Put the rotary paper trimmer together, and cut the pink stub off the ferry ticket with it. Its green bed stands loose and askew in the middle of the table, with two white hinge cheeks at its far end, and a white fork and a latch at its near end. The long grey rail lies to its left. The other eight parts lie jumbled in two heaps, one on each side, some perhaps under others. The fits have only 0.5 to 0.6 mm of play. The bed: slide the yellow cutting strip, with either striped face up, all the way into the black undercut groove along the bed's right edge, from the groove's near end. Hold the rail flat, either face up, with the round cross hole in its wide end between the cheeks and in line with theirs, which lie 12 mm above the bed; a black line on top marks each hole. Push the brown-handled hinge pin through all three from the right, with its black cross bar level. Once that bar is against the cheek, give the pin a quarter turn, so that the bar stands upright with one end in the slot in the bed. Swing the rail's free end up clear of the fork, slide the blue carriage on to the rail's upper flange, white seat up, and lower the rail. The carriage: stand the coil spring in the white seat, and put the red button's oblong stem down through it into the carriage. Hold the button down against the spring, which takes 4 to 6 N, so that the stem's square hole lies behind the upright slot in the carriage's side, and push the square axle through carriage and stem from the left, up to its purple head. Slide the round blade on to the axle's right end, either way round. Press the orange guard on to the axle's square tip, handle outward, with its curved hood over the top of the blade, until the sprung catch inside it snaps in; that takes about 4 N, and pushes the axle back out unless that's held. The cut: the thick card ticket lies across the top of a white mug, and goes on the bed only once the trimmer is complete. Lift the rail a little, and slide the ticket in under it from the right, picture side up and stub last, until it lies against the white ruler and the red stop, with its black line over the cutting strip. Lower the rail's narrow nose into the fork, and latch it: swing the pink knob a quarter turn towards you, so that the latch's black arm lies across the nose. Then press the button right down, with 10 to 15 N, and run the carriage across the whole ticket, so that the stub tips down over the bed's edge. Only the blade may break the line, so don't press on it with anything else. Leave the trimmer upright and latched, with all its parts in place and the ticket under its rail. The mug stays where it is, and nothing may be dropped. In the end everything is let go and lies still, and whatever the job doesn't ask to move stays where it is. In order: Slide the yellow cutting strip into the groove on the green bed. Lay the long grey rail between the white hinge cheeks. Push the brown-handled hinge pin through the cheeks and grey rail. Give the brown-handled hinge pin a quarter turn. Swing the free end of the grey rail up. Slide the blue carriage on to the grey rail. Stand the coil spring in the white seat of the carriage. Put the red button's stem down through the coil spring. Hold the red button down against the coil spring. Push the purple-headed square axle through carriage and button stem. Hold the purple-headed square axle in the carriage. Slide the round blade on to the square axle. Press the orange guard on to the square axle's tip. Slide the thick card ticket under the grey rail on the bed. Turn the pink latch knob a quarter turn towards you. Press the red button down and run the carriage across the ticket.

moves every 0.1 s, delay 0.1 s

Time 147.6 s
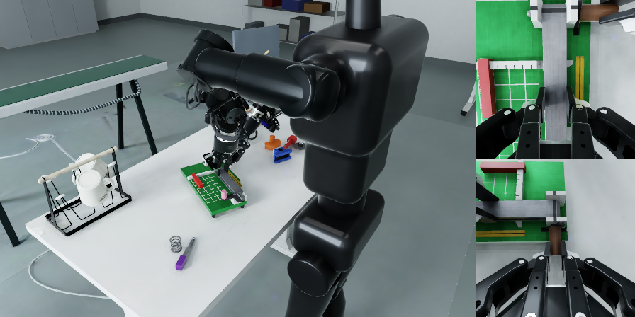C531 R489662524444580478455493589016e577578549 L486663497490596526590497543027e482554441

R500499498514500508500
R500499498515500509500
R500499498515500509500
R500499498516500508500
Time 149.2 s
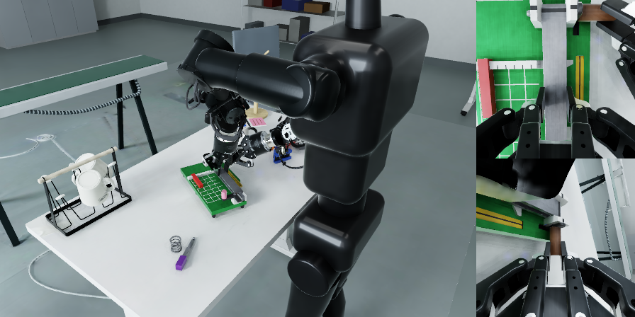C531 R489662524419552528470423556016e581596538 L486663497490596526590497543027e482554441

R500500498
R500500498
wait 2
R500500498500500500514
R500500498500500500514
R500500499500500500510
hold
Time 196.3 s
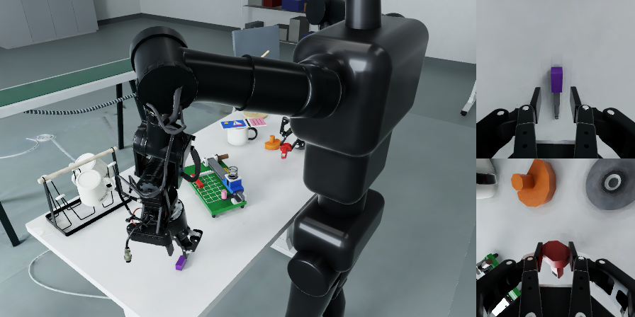C531 R543661540453588506587548485038e570545550 L464662409503597523403497525037e472539379

R500510500
R499509500
R499508500
R499506501
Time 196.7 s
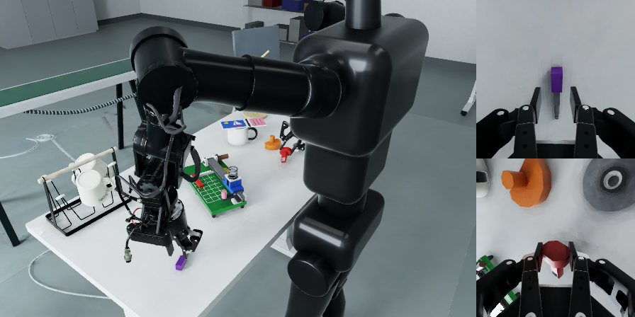C531 R543665539452588506586548485038e570549550 L464662409503597523403497525037e472539379

R499506501
R499506500
R499504500
hold
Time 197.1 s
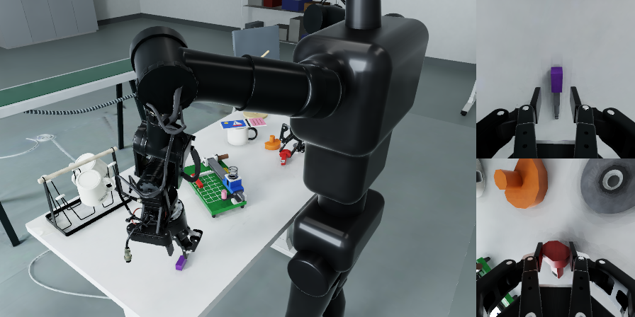C531 R543667540452588506586548485038e569552550 L464662409503597523403497525037e472539379

hold
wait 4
R500500500500500500523
R500500500500500500523
R500500500500500500519
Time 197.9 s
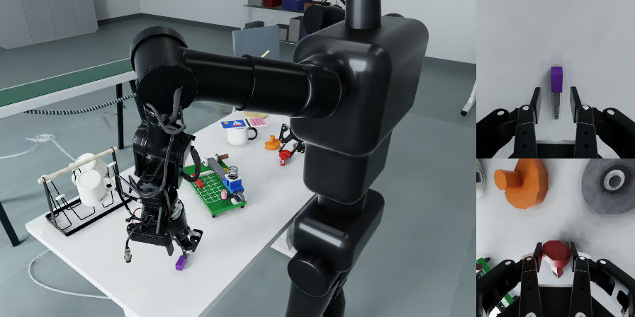C531 R543667540452588507586548485048e569552550 L464662409503597523403497525037e472539379

hold
hold
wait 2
R501502499496501494500
R501503498492502487500
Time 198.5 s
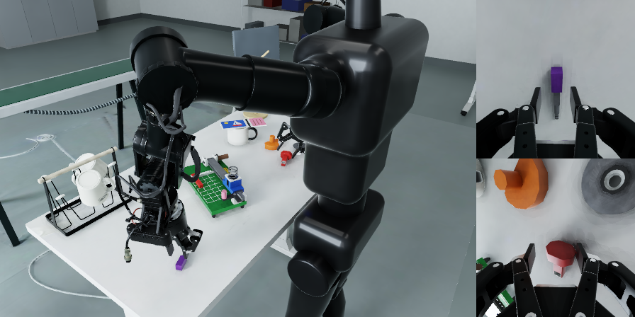C531 R544668539454589505587546484059e569551550 L464662409503597523403497525037e472539379

R495501499492501487500
R495501499493501487500
R496502500493502486500e485492488
R495502499492502486500e486497489
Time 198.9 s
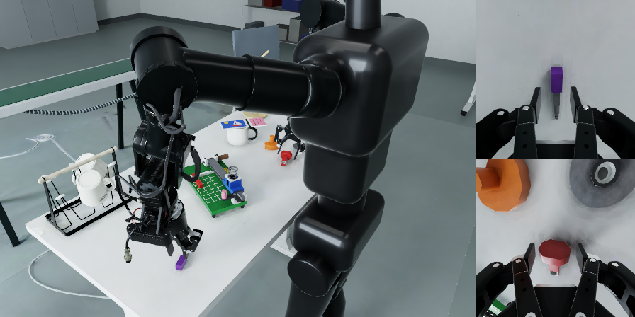C531 R544669538474596494594524476059e565547547 L464662409503597523403497525037e472539379

R497502500492501486500
R496502500492502487500
R496502501496501493500
R497501501
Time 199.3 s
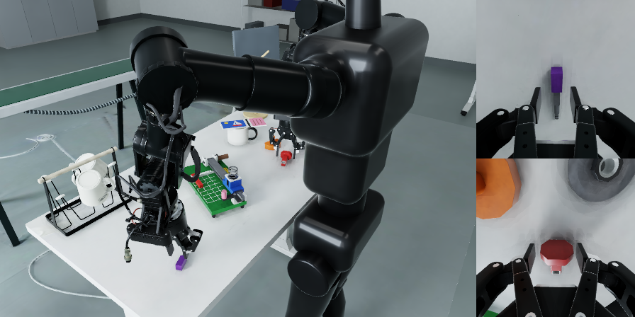C531 R543670538493598483596502472059e561547544 L464662409503597523403497525037e472539379

R501500499500500500460
R500500499500500500460
R500500500500500500460
R500500500500500500460
